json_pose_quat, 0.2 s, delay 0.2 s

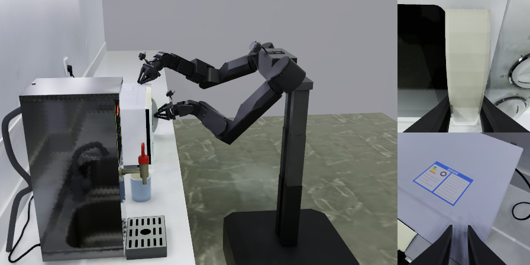R 742 -189 290, 68 40 -62, 51 -86 1, 20. L 669 -111 143, 98 1 -19, 1 -100 1, 34. Base. Camera 642 1985 808, -8 -94 -34, -100 9 0
{"right": {"position": [0.742, -0.189, 0.290], "rotation": [0.112, -0.866, -0.241, -0.424], "gripper": 0.020}, "left": {"position": [0.669, -0.111, 0.143], "rotation": [0.001, -0.772, -0.008, -0.636], "gripper": 0.034}, "base": [0.000, 0.000, 0.000]}

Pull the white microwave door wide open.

{"right": {"position": [0.741, -0.185, 0.273], "rotation": [0.116, -0.873, -0.239, -0.409]}, "left": {"position": [0.662, -0.110, 0.143], "rotation": [-0.004, -0.771, 0.000, -0.637], "gripper": 0.000}}
